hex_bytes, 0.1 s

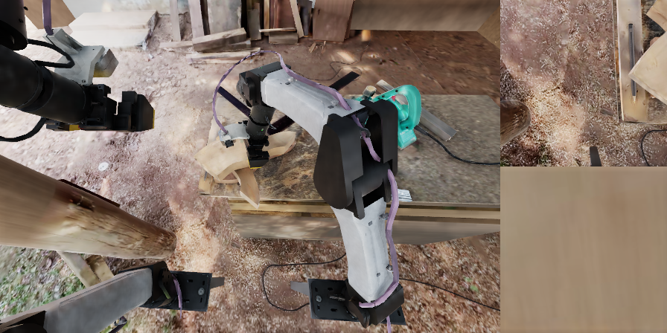R -18 460 335, -27 96 -10, -26 3 96, 93. L -249 236 247, 4 88 48, 100 -2 -4, 94. Camera 545, -2 85 52, 100 3 0

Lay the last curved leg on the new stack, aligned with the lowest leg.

82E7F37447FB8827FD012800800800800800800000
